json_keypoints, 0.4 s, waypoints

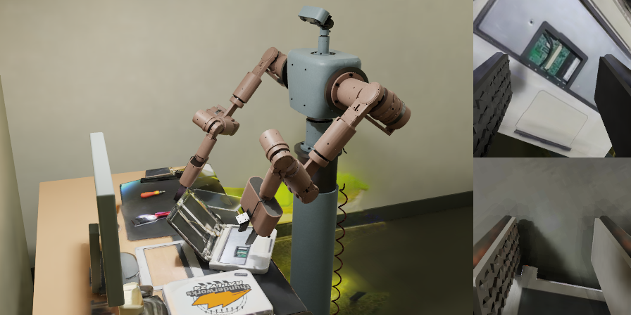R 514 -173 20, 41 -23 -88, -52 -85 -2, 37. L 437 373 112, 14 -45 -88, 12 -88 47, 43. Camera 938 1679 873, -32 -88 -34, -94 34 0
{"right": {"points": [464.1, -145.5, 126.3, 528.3, -148.6, 21.1, 498.8, -197.3, 19.9]}, "left": {"points": [420.1, 427.0, 217.9, 440.5, 345.5, 126.5, 432.6, 400.6, 97.3]}}

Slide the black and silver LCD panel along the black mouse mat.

{"right": {"points": [465.0, -147.9, 126.4, 528.5, -152.0, 20.7, 498.7, -200.6, 20.1]}, "left": {"points": [420.2, 426.9, 217.9, 440.4, 346.1, 126.3, 432.8, 400.0, 97.6]}}
